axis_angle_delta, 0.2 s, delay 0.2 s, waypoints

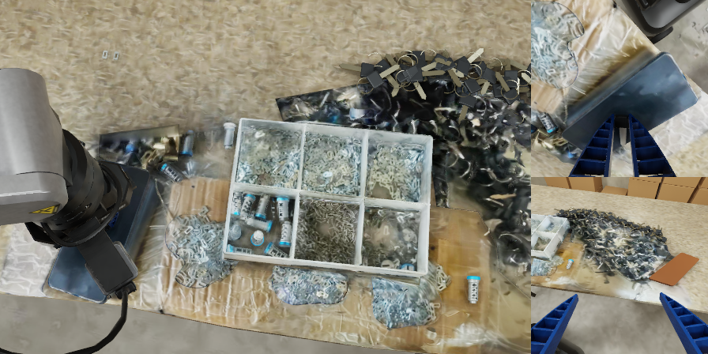R 242 -412 188, 75 31 -59, 40 -91 3, 102. L 251 271 29, -2 -8 -100, -82 57 -3, 17. Camera 146 59 875, 27 5 -96, 34 -94 5

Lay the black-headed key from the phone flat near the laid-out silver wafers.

left position: 0.0 0.1 0.4; rotation: 0.18 -0.69 -0.70 0.3; gripper: 0.0
